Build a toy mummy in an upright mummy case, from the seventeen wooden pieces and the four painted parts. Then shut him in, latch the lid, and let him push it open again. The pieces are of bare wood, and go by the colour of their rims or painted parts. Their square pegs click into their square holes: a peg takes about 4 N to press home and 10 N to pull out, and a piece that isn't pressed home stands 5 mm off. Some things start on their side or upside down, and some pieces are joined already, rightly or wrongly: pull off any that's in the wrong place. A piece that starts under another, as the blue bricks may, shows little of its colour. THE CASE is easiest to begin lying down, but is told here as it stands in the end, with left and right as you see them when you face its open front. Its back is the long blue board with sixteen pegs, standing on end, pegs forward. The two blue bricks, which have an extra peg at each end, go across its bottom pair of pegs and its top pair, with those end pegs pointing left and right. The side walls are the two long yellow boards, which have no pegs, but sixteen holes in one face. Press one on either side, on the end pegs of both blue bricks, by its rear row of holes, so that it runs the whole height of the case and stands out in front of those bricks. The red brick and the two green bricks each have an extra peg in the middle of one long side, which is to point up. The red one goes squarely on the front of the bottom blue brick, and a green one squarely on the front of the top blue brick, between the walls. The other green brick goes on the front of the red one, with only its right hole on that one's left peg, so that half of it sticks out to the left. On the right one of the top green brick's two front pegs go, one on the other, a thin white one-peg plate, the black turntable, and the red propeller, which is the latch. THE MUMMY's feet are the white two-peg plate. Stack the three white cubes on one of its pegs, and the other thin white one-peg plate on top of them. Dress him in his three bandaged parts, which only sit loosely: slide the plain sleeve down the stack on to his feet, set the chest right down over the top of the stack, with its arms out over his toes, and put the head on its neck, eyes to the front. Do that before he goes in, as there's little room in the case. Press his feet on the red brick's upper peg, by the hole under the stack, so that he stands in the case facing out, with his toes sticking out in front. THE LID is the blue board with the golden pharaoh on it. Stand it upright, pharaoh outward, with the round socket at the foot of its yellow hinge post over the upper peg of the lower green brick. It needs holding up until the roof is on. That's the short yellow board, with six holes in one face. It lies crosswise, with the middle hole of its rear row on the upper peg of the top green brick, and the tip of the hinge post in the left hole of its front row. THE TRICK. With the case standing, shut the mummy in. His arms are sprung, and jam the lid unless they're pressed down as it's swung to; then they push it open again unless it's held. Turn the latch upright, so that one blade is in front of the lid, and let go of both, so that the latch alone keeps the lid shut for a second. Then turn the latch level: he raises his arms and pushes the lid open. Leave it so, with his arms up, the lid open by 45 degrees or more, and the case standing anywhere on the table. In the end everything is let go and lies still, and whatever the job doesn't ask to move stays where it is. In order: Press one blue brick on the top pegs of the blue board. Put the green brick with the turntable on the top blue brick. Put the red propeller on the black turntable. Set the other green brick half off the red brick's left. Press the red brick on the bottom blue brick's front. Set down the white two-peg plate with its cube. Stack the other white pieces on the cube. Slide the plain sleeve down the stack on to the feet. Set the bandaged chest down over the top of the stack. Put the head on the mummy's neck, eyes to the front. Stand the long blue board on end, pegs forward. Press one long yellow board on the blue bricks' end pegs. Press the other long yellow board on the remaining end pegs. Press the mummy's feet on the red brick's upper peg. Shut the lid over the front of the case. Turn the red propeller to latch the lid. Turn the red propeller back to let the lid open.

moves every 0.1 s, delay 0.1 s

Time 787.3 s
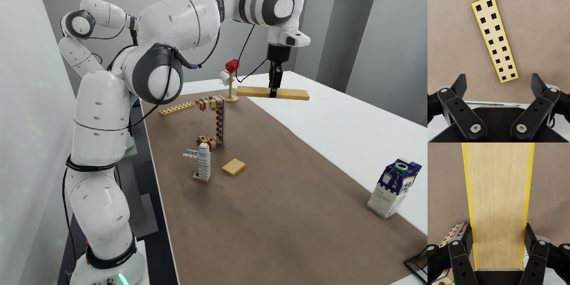C532 R550577454498600505490505401064e460539383 L438608617500600501539501408087e343528544

R450494557495471497490
R450496557496471496490
R452499558496475496490
R454502560496479496490
R456507562496487496490
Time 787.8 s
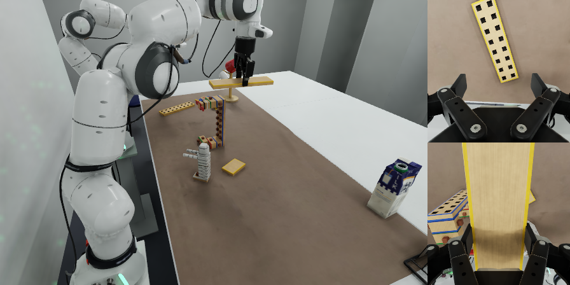C532 R522575482497600504533505406064e454540391 L438608617500600501539501408087e343528544

R457511563496494496490
R457518562496499496490
R456524562497503497490
R456532559497505497490
R457537556497505496490
